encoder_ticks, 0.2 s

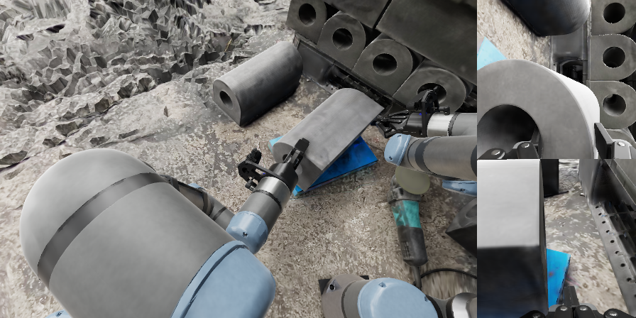R joints -114 -110 -129 -4 128 -49, 505 -490 100, 59 42 -69, 58 -82 0, 1. L joints -133 -122 -130 54 95 -90, 384 -205 168, 75 -58 -31, 22 -21 95, 53. Camera 67 11 755, 45 -7 -89, -8 -100 4
756,802,585,2005,3506,1485,1,532,658,566,2667,3134,1019,53

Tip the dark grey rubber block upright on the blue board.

762,807,579,2013,3496,1495,2,533,655,561,2680,3133,1019,12
